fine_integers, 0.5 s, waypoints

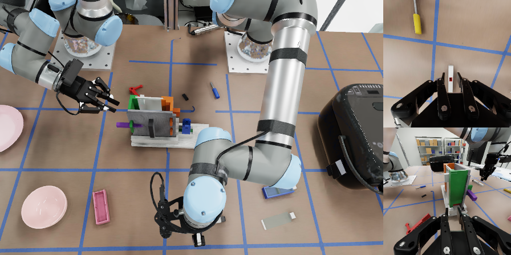R 372 -183 120, 23 85 -47, 97 -26 1, 26. L 731 75 62, 0 0 -100, -99 -12 0, 36. Camera 826 17 823, -47 7 -88, 2 100 7
37216,-18327,12009,-17902,-13846,-10796,2650,73137,7480,6157,-23454,20855,5,3562

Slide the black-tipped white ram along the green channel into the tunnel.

37212,-18324,12007,-17907,-13831,-10798,2714,72991,7451,1514,-23468,20864,51,3607
